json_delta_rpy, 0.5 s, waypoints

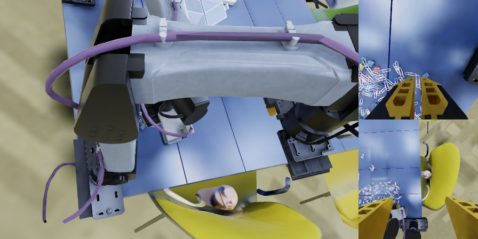R 276 -353 304, 46 1 -89, 0 -100 -2, 93. L 138 -200 40, 4 -17 -99, -97 -24 1, 7. Camera -91 -434 626, 43 34 -84, 90 -22 38

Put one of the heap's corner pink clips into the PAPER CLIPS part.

{"right": {"position": {"x": -0.1, "y": 0.1, "z": 0.0}}, "left": {"position": {"x": 4.7, "y": -18.1, "z": 17.0}, "rotation": {"roll": -4.7, "pitch": -1.4, "yaw": 0.5}, "grip": 0.04}}
